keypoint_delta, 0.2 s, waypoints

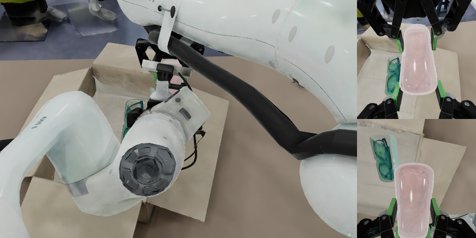R -17 618 605, 0 99 -11, 100 0 -5, 59. L -22 629 522, 4 61 79, 100 0 -6, 58. Camera 826, 0 78 62, 100 0 0

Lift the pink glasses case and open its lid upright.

R508498499525498499446503503 L499501501463499501542500497
